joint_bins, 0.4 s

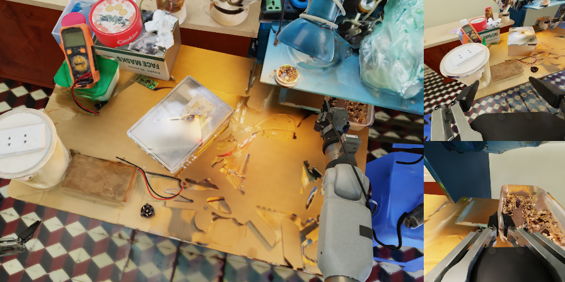R joints -22 67 0 35 35 0 -11, 813 -308 56, 91 13 -39, 14 -99 0, 11. L joints 119 -73 -72 -135 -24 27 34, 302 343 196, 80 -18 -58, -25 -97 -4, 100. Camera 244 -103 992, 37 9 -93, 24 -97 0

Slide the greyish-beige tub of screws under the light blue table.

128 128 127 128 127 129 128 61 128 128 128 128 128 128 128 255
